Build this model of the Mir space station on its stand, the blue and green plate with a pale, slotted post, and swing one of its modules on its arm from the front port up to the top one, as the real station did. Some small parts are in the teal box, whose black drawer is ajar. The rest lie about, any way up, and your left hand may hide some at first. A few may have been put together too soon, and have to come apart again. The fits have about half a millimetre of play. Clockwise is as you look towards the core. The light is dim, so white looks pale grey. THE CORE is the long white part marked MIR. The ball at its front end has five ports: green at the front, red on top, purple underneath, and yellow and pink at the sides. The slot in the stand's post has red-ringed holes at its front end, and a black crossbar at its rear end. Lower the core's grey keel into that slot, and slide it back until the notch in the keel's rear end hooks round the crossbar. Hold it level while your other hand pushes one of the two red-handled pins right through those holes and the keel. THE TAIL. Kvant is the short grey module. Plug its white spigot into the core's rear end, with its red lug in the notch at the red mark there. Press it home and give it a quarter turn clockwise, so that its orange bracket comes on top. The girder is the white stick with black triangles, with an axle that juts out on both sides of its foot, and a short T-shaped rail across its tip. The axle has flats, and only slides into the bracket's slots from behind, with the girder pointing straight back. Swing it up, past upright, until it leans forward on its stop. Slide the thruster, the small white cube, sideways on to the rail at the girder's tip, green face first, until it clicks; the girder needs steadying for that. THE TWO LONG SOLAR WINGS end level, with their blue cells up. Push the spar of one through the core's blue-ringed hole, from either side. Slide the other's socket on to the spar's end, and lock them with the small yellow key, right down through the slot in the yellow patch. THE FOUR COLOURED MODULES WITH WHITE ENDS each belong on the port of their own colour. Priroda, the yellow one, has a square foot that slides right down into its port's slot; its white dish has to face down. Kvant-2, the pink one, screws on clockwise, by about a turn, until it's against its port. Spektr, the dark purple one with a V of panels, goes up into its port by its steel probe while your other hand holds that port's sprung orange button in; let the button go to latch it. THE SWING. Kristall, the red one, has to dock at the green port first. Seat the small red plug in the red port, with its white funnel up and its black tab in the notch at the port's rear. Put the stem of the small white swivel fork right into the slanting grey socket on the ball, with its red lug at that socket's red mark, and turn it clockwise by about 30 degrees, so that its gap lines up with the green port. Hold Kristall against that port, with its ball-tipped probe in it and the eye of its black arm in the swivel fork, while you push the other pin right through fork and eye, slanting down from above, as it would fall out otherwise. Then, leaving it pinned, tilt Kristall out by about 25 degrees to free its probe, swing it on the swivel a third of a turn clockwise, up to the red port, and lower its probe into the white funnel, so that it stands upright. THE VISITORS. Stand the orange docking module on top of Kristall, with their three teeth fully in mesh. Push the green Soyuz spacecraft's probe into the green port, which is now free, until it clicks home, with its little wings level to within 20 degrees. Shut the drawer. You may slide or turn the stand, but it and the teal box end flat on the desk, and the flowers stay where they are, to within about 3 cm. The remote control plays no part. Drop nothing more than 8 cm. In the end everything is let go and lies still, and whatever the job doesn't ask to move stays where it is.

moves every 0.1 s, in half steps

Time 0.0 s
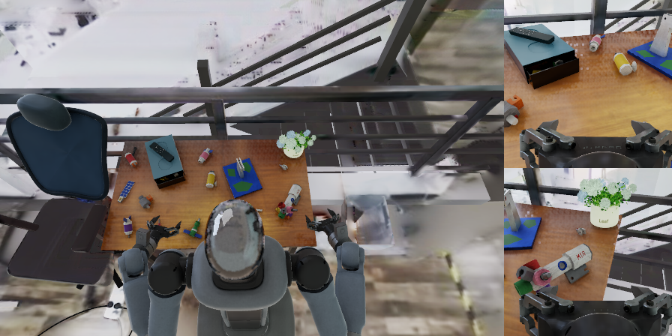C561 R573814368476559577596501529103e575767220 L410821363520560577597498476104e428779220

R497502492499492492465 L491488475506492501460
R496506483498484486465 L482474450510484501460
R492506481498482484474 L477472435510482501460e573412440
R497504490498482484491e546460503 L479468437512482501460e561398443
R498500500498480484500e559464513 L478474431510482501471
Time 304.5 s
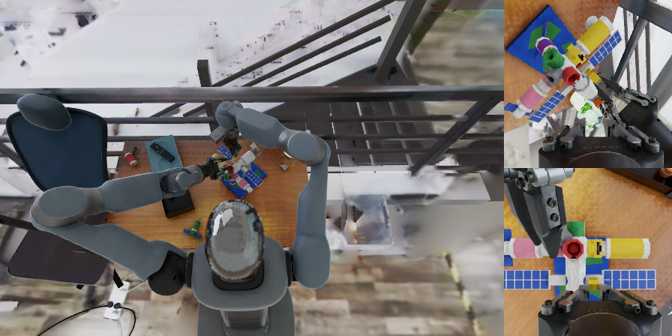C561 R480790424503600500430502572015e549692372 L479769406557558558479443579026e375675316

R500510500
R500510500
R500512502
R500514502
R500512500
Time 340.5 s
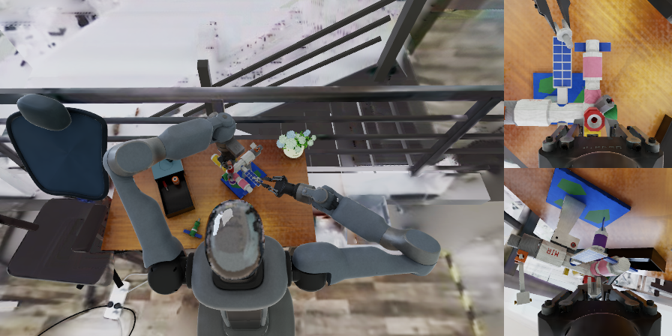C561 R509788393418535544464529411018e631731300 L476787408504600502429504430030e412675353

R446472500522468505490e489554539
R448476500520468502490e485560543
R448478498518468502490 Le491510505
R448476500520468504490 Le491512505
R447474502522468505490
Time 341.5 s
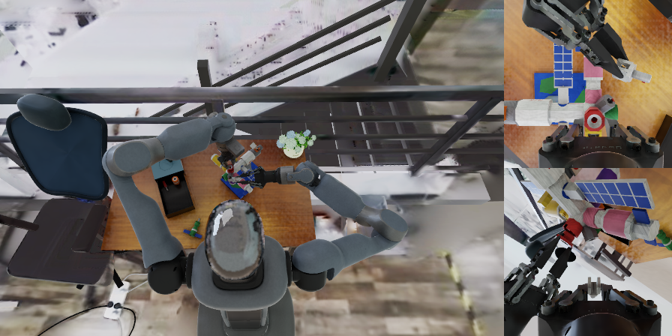C561 R482778389403522501512557419018e620753325 L477787409505600502429505430030e411676354

R466482502514480504490
R483490504508490501490
R485492504506492501490
R484492500506488501490
R482490502506488501490
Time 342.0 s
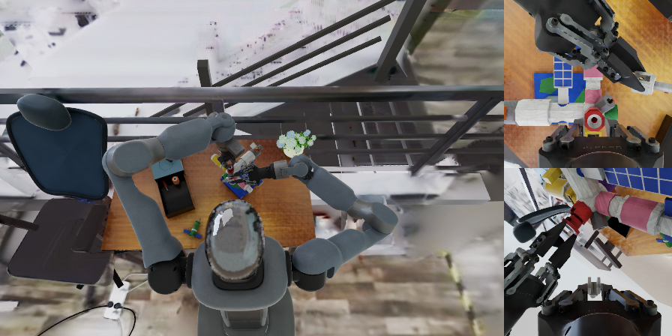C561 R476775388403521491521562424018e615756333 L477787409505600502429505430030e411676354

R487492505506492501490
R490492503506494501490
R490494503506494501490
R490492501506494501490
R490494501504494498490
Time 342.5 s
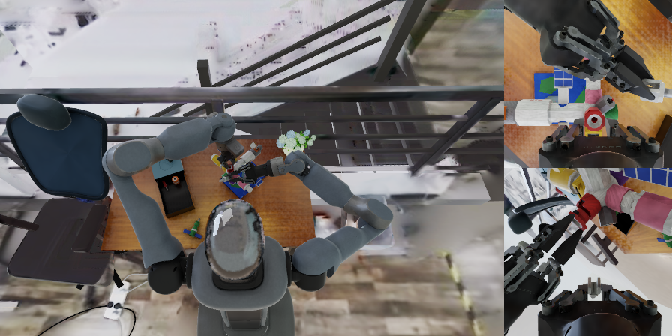C561 R473774388403521486525565428018e612757336 L477787409505600502429505430030e411676354

R494494503504496498490
R498494504
R500498504e496510500
Re496510500
hold
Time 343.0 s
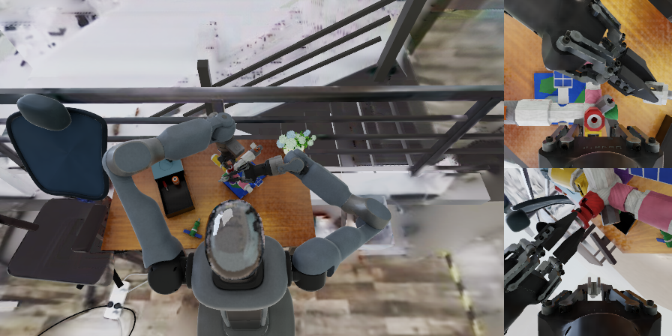C561 R472774388403522485526566429018e611758337 L477787409505600502429505430030e411676354

hold
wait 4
L500502502500500502490
L500502502500500504490
L502504504
L500506504
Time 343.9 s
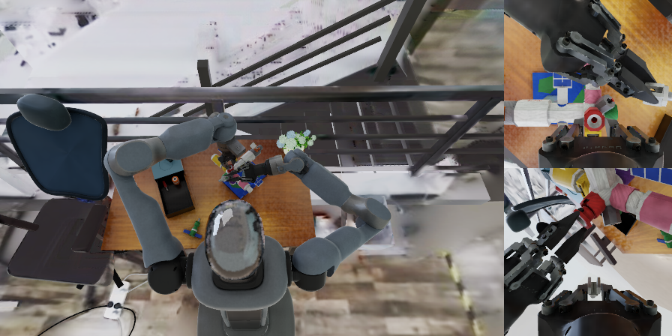C561 R473774389404522485526566430018e611758337 L477787409503600502429503430030e412676354

L500508502
L500508502
L500510502
L500514502
L500514500
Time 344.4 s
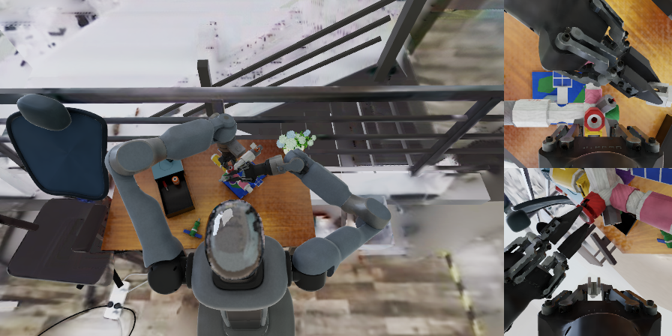C561 R473774389404522485526566430018e611758337 L477789409503600502429504430030e412677355

L500510500e495512507
L500508500e493512507
L500508500
L500506500
L500500500
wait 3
L500500500500500500514
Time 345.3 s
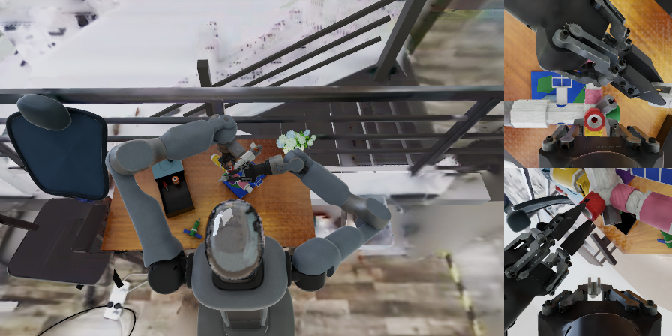C561 R473774389404522485526566430018e611758337 L476791409503600502429504430030e411679356

L500500500500500500512
L500500500500500500510
hold
hold
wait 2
R500502500488510501490 L496474500
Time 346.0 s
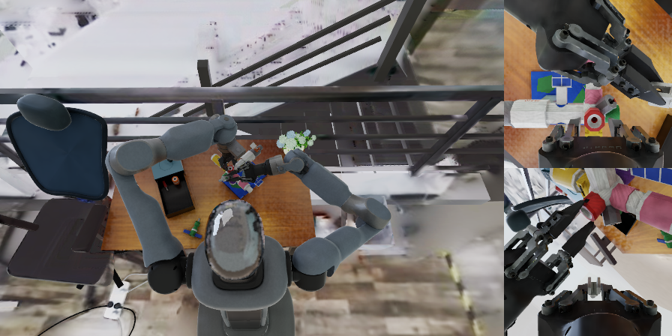C561 R473774389404522485526566430018e611758337 L476791409503600502429504430041e411679356

R500504500476522499490 L492446499500498498500
R501506492474524497490 L467454506508490487500
R499504488476522497490 L443478509511484477500
R499502490484514500490 L448498500506488485500
R499504492484514500490 L462522496506488483500
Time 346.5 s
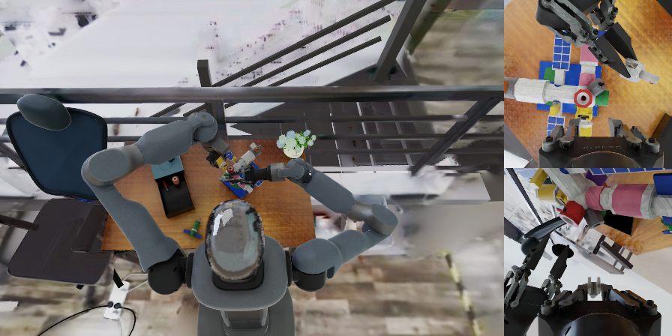C561 R473775389402522501510549414018e616757331 L467784410515599508437516424041e395679346

R500504496476522499490 L462540500511484475500
R501502492484514498490 L460538495504486482500
R499502490486512498490 L475546491504490484500
R500502498480518500490 L478554501509486477500
R499502492484514500490 L471556493504486482500
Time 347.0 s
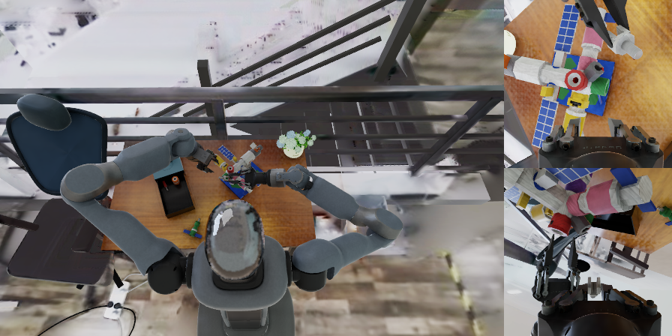C561 R473776389404524511498535406018e618756327 L460793411531593518450532419041e379688338

R499502494484516498490 L475554493504486482500
R500504496478520497490 L474556501509484477500
R499502492484514500490 L471556493504486482500
R499504492482516500490 L489526491501496492500
R500506496476524497490 L502504498e493514495
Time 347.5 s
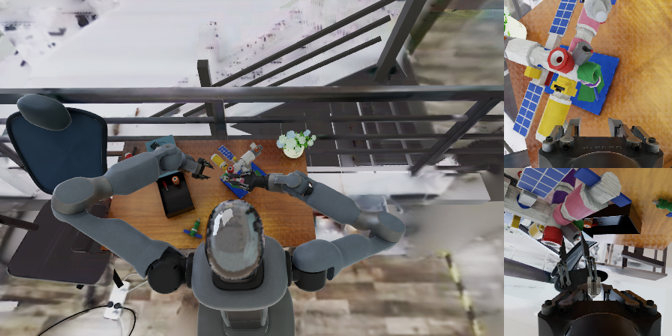C561 R474777389407528522483519403018e619755324 L454804410541587525464541416041e369698331

R499504492474526497490
R499502490474524499490
R499504492474524499490
R499504492474524497490
R497502490474524497490
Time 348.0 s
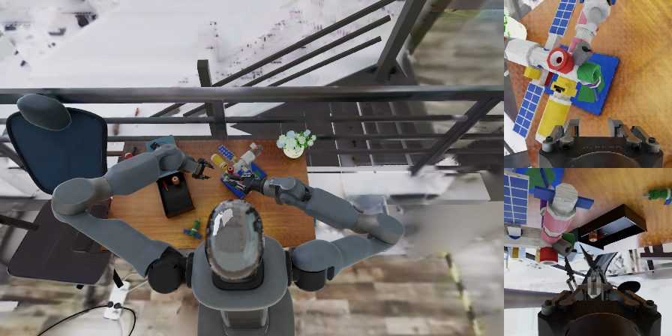C561 R474779389416540537457494410018e618758324 L455805410542587525464542417041e368700331

R497502492474524499490
R497504492474524499490
R499504494474524497490
R497502492474524497490e483494538
R499502494474524499490e485482545
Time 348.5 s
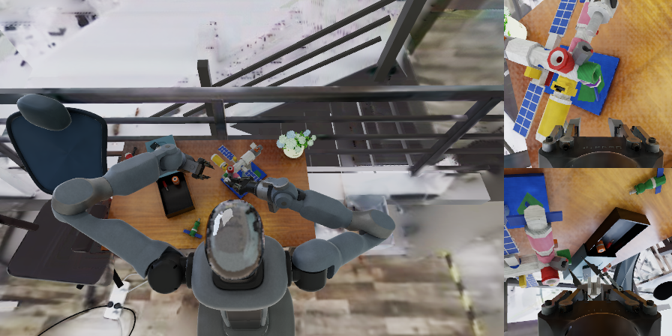C561 R475781388427552544437474427018e613762331 L455805411542587525464542417041e368700331

R500502496476524497490
R498504496476524497490
R496502496476524497490
R500502498474526497490e468490551
R500502498474526499490e466486550
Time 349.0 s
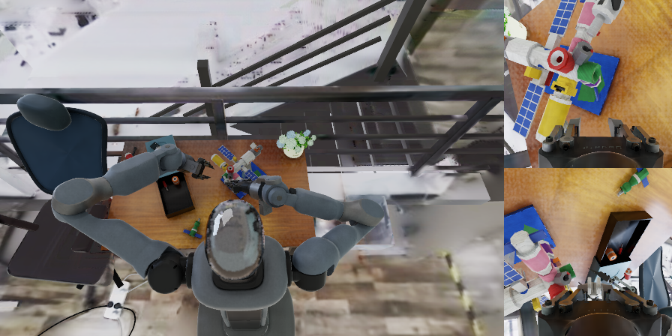C561 R475782387439564546422461451018e605761342 L455805411542587525464542417041e368700331

R502504500476526497490
R500506500474524497490
R500506500474524497490
R504504502474526497490
R502504500474526497490e475454545
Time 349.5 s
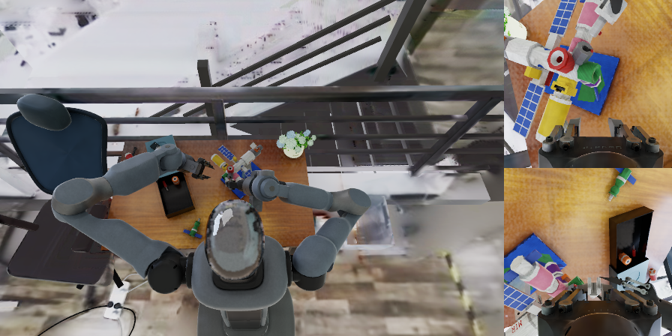C561 R475783386450576542413455478018e596761352 L455805411542587525464542417041e368700331

R502504502474526497490e479442544
R505506505474526495490
R504508500472526495490
R504506500472528497490e476458529
R502506502474528497490e485448526
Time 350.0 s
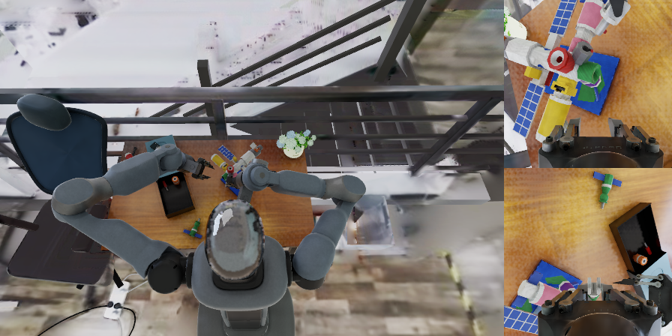C561 R475785386462587531411456514018e589750362 L455805411542587525464542417041e368700331

R505506507476526495490
R505512511484516496490
R502512518494506499490e507468505
R502514516e516456502
R508510517
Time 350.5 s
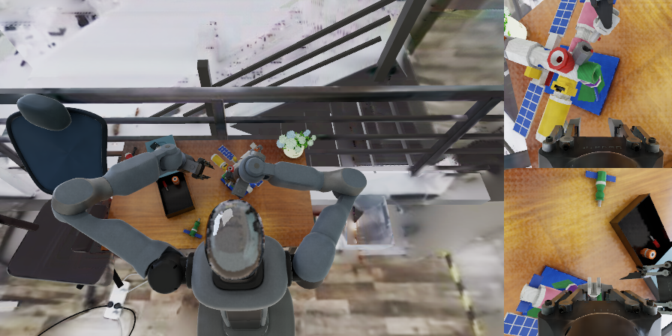C561 R475787388465590527413459526018e589742364 L455805411542587525464542417041e368700331

R505510511498502498490
R503508508e508464503
R501508508e510454501
R507508513498502498490
R505508509
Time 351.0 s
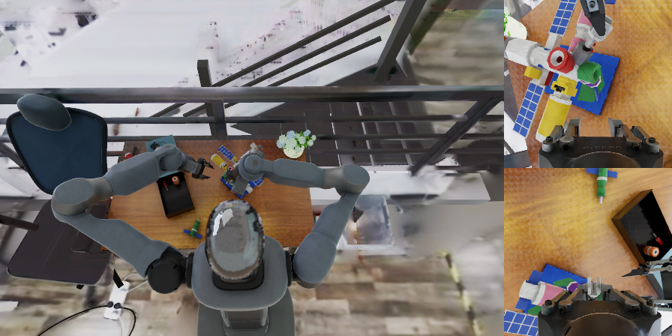C561 R475788391466591526413460527018e590736365 L455805411542587525464542417041e368700331

R504504504e506476499
Re506476499
R504500502
R502502498
R502502498
R502502498
R502502498
R502502498
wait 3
R500500498498500502490
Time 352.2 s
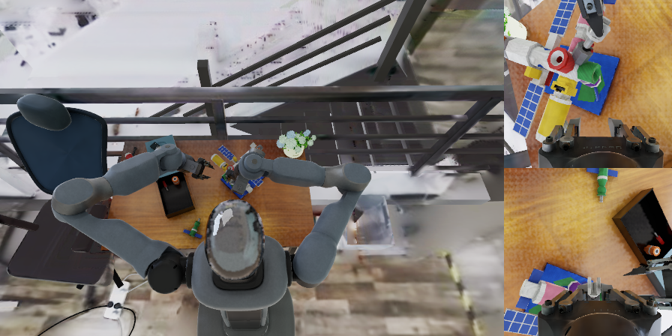C561 R476789391467591525413460528018e590732365 L455805411542587525464542417041e368700331

R500500500496500504490
R500502504
R501504508e506468499
R499504508e506460499
R505502513
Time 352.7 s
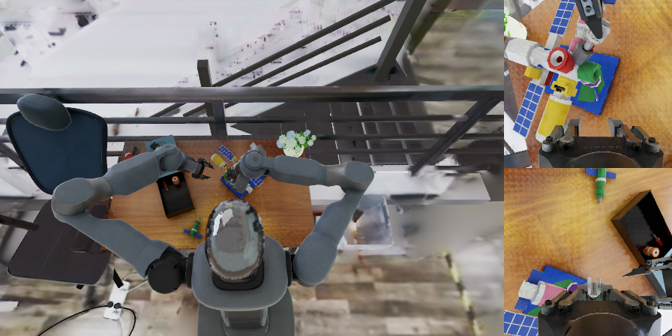C561 R475789392465591523413459528018e592729364 L455805411542587525464542417041e368700331

R501504508
R501504508
R501506510e502482500
R501508512e502478500
R503508512
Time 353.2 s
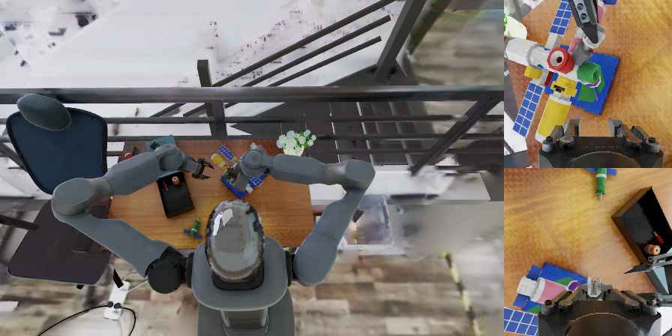C561 R476791394465591524413459528018e592726364 L455805411542587525464542417041e368700331

R501508512
R501508512
R501508512
R499506510
R499506508e498488502
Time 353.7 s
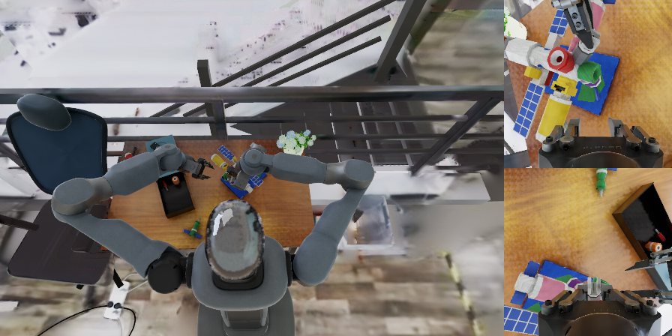C561 R476792396465591524413459529018e591726364 L455805411542587525464542417041e368700331

R499506508e500486500
R501504508
R501504506
R500500500
hold
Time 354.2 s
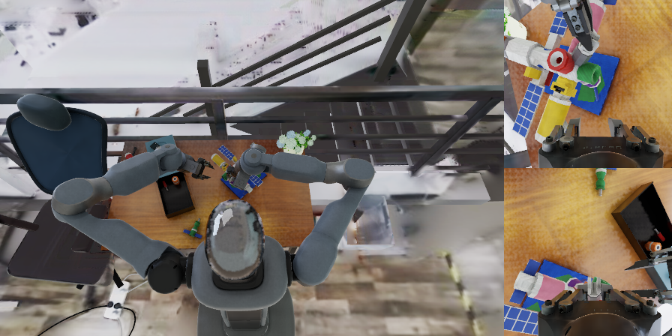C561 R475792397465591523413459529018e592725364 L455805411542587525464542417041e368700331

hold
hold
R500500502501506510490
R500500502502514520490
R500500502501518524490
R500500502503518525490
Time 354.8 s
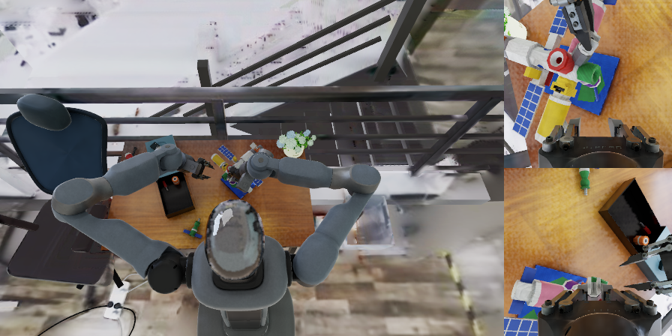C561 R475792397456585528423448536018e598729360 L455805411542587525464542417041e368700331

R500500502503518525490
R500500502501518524490
R500500502501518524490
R500500502501518524490
R500500502501518524490
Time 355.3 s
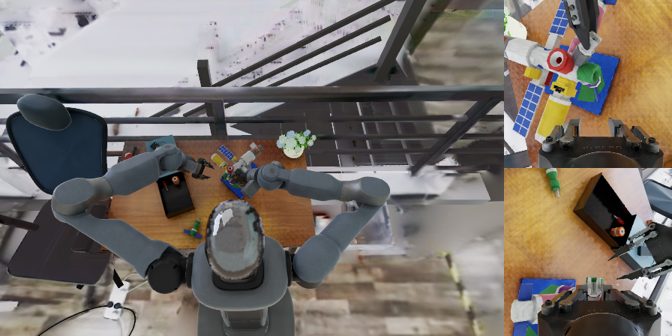C561 R475792397444574537443433547018e606737351 L455805411542587525464542417041e368700331

R500500502501518526490e527548461
R500500502500510516490e515536474
hold
hold
hold
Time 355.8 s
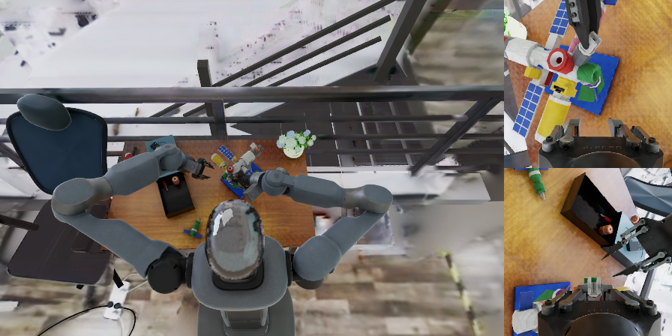C561 R475792397440569541452428550018e609742347 L455805411542587525464542417041e368700331

hold
R500500502500500500514
R500500502500500500511
R500500502500500500510
hold
hold
